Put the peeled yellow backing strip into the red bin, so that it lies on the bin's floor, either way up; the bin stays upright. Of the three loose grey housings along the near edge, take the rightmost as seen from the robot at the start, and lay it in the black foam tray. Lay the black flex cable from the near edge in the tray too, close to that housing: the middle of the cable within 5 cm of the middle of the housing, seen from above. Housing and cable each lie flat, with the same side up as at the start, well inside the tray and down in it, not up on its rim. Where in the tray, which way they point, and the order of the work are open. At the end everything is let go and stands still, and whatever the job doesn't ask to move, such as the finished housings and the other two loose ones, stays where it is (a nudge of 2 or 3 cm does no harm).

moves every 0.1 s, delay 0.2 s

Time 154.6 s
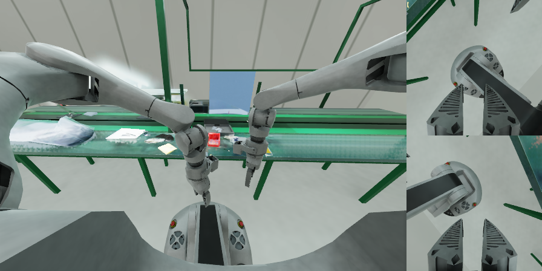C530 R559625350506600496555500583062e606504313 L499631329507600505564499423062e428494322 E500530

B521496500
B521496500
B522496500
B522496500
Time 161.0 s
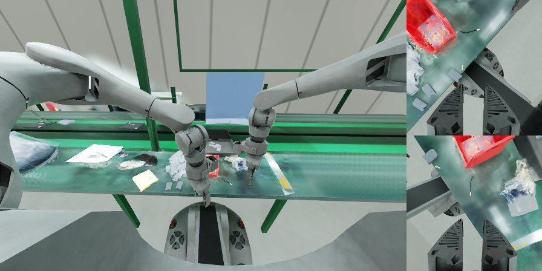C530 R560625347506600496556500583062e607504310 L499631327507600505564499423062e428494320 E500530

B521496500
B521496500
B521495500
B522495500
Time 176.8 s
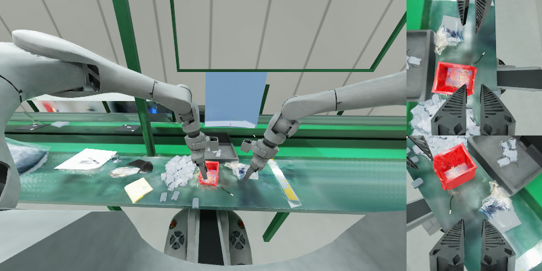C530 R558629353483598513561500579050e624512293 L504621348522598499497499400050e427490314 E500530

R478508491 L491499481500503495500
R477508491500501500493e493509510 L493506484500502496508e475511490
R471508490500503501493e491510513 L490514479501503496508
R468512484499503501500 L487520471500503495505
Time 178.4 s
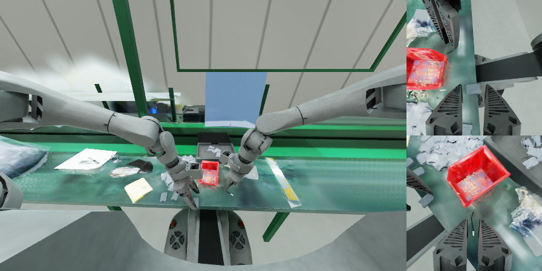C530 R533640345483597515569501573034e614519305 L494638326534594496490500401068e405503306 E500530

R499506499 L501507502
R499506499 L501506502
R500504499 L501504501
R500503498 L501502501e498505499
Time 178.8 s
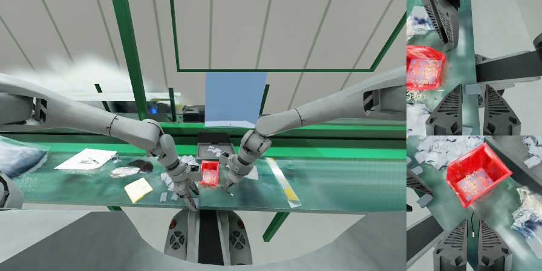C530 R533641345483597515569501573034e614520305 L494640326534594496490500401068e405505307 E500530

R500502499e500506500
R500502499
R501502498
hold
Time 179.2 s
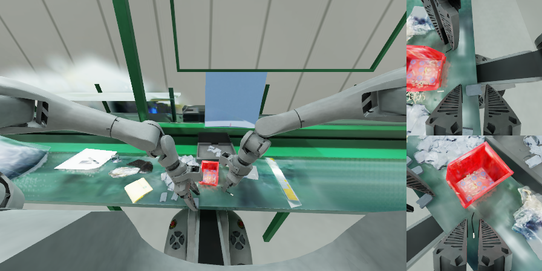C530 R532642345482597515569501573034e614520306 L494641327534594497490500401068e405506307 E500530

hold
R500502499500500499485 L500502501500495500494
R499503498500500499485 L500505502500489500494
R498501498499500500495 L499504499500491500500
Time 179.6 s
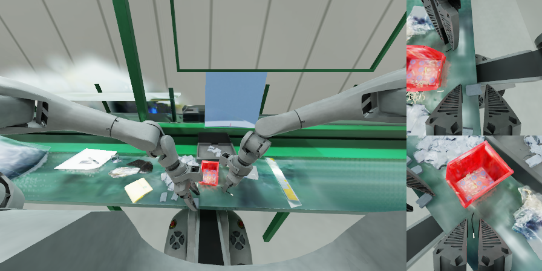C530 R533642345483597515569500573024e614521306 L494641327534594498492501400066e405506307 E500530

R498500499 L499503497
hold
R498499499
R498499499
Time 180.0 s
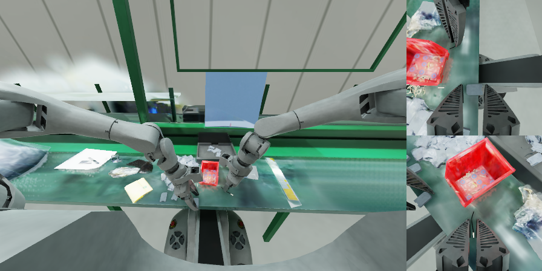C530 R533643344484598515568500573018e613521306 L494642327534594501499501400063e404508306 E500530

hold
hold
R500501500
hold
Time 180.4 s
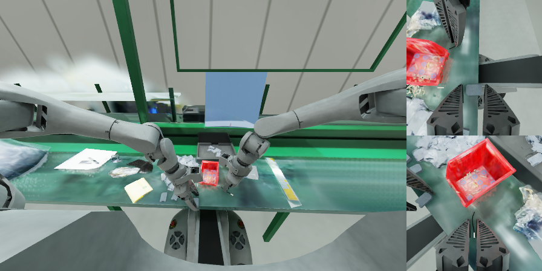C530 R532642344483598515569501573018e613521306 L494642327534594501500501400063e404508306 E500530

hold
hold
hold
hold
R500501501
R500502500
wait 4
R500501500500500500482 L500500500500500500460
R500501500500500500482 L500500500500500500460
R499501500500500501495 L500500501500500500460
R499501500500500501495 L500500501500500500460
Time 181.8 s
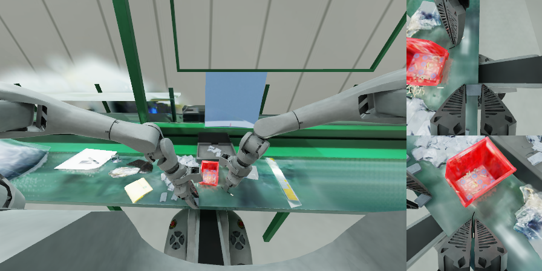C530 R532643344484598514569501573006e613522306 L494642327534594501500501400044e404508306 E500530

R500501500500501500495 L500500500500500500460
hold
hold
hold
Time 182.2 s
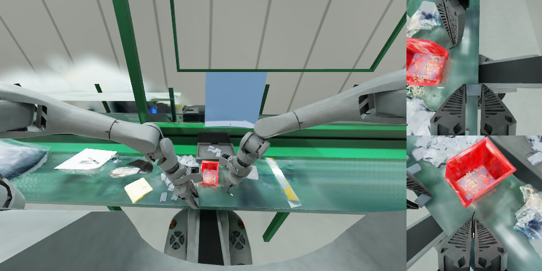C530 R532643344483598514569501572006e613522306 L494642327534594501500501400044e404508306 E500530

hold
R500492501 L500484502500499499490
R500484501 L500469504500497498490
R502471504502501501495 L500455511501494496490
R504464506502502502495 L500448515502492494490
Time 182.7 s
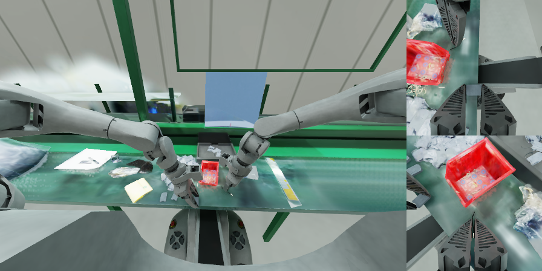C530 R532641344483598514569501572006e614520305 L494636327535594501502500400044e401506303 E500530

R505466508502502502495 L500463526502492494490e483494478
R505471509502502501495 L501480534502493495490e492502491
R504474507502502501495 L499492532501493496490
R506479513502502501495e507498492 L502495533501495496490
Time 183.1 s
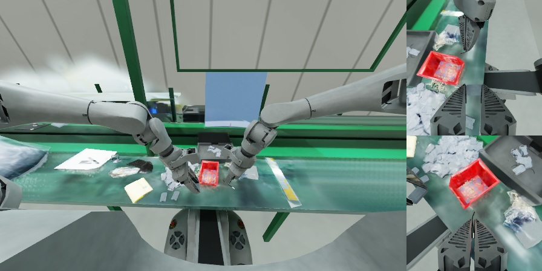C530 R534628347482597517571501570006e617515302 L495621337542590507513502401044e396501297 E500530

R508483517502503502495e507502493 L504498535500495495490
R510489518502504502495 L505500537501495496490
R506493512 L503500523501498498490
R507496516502502501495 L504500522500498497490
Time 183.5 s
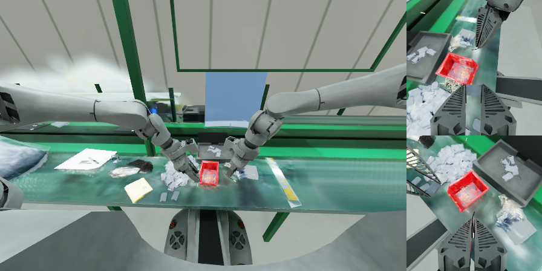C530 R536622352480596520574501568006e619514300 L495620351546588512521502402044e397503298 E500530

R509498521502502501495 L504499531501496496490
R510498525503503501495 L504500537502495496490
R506499514 L504500521500497498490
R506499515501502501495 L504500521500498497490
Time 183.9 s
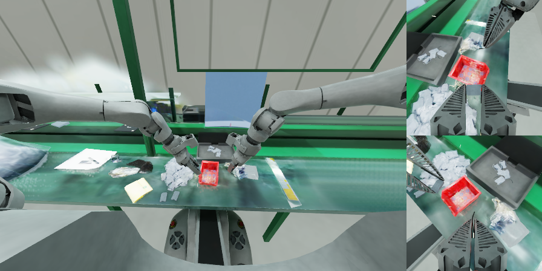C530 R539621360480595524576500566006e620515299 L496620363549586515526503403044e399504301 E500530

R507499521502503502495 L504500530501497496490e505512508
R509500525503503502495 L504500537501495496490e507514510
R505500515502502502495 L502505519500497498490
R505499516501502501495 L503503519500498498490
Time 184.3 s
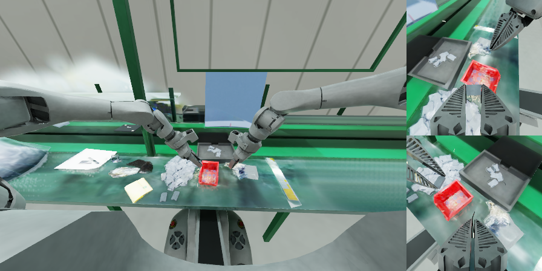C530 R542620367479594527577499563006e620515298 L497619375552583519532502405044e402507304 E500530

R507498521501503501495 L504500530501497497490
R509498525502503501495e499507502 L505500537501495496490
R506500515e500507500 L504501521500497497490
R508503512500501501495 L505502520500498498490
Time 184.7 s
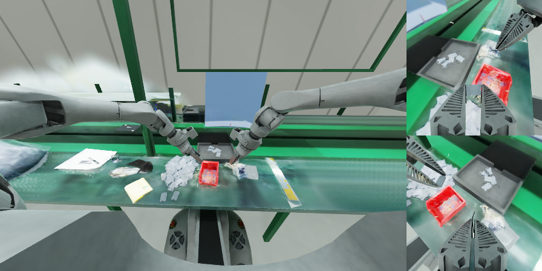C530 R544619375478593530580499561006e620516299 L498620386553582522537501407044e406509308 E500530

R509500519501501501495 L508502529501498497490
R510499523502502500495 L509503533501497497490
R509499524501502501495 L511508531
R508498525501502501495 L513510529
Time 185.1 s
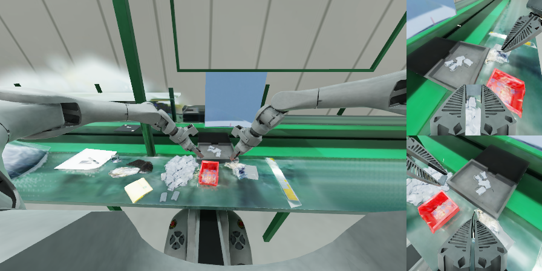C530 R547620382477592532581500559006e619518300 L499621397555580525541501409044e412512313 E500530

R508499522 L513510525e523516514
R505500512 L508506515e513512507
R504499510501501500495e499505502 L505512507
R504499511e499506502 L504509511
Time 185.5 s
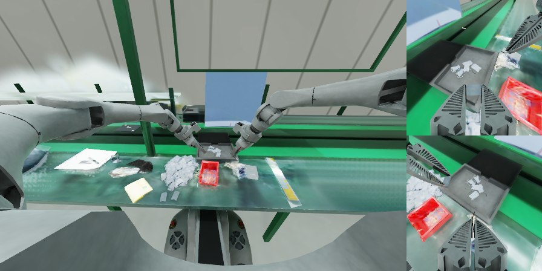C530 R550619390477592533582500557006e617519302 L504623406556579525541500409044e420516318 E500530

R507502509 L506506512
R505502508 L506505510
R503500507501501500495 L505504508
R503500506 L504503506
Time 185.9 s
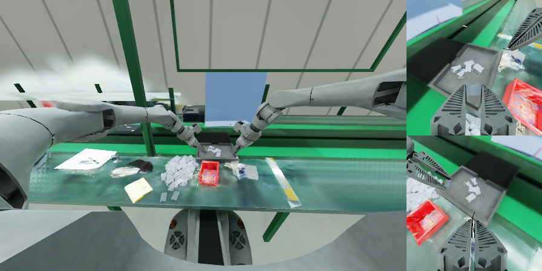C530 R551619394477591534582500557006e616520303 L505626410555579525542500409044e426519320 E500530

R502499506 L503503506
R502498507 L503502506
R501499506 L503502506
R501499506 L503502506
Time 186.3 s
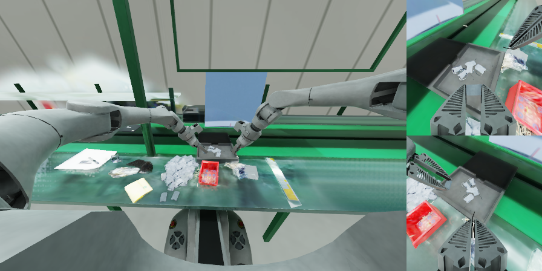C530 R552619396477591535583500556006e616520304 L506628413555579525542500409044e429520322 E500530

R501499504 L503501503
R501499502 L502500501
hold
hold
